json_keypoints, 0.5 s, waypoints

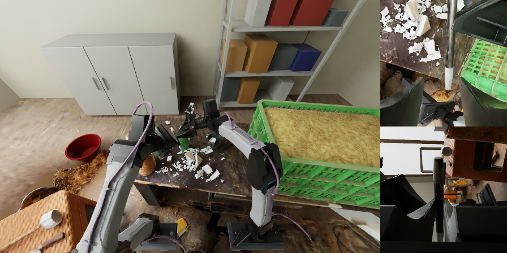R 335 114 297, -12 98 -18, 15 -16 -98, 10. L 254 126 313, 67 -32 -67, 31 -70 64, 45. Camera -106 49 802, 70 1 -71, 0 -100 -1
{"right": {"points": [349.1, -3.2, 318.7, 332.6, 116.4, 311.7, 337.0, 111.4, 282.0]}, "left": {"points": [173.7, 164.3, 392.8, 264.2, 103.3, 333.3, 244.4, 149.0, 291.7]}}

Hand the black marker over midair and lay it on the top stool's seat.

{"right": {"points": [347.8, -3.9, 324.0, 332.0, 114.9, 312.3, 335.2, 111.7, 292.8]}, "left": {"points": [177.0, 151.7, 390.3, 267.2, 87.6, 333.5, 248.7, 132.8, 290.4]}}
